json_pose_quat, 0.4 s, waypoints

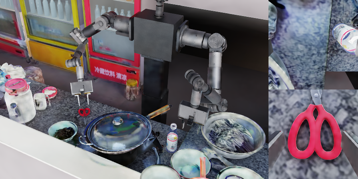R 346 -401 67, 44 38 -81, 65 -76 0, 54. L 459 417 257, 2 -2 -100, 1 -100 2, 80. Camera 1718 737 1381, -73 -39 -56, -47 88 0
{"right": {"position": [0.346, -0.401, 0.067], "rotation": [0.106, -0.893, -0.330, -0.287], "gripper": 0.054}, "left": {"position": [0.459, 0.417, 0.257], "rotation": [0.012, 1.000, 0.004, 0.011], "gripper": 0.080}}

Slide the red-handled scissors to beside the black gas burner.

{"right": {"position": [0.347, -0.403, 0.066], "gripper": 0.050}, "left": {"rotation": [0.012, 1.000, 0.003, 0.011]}}
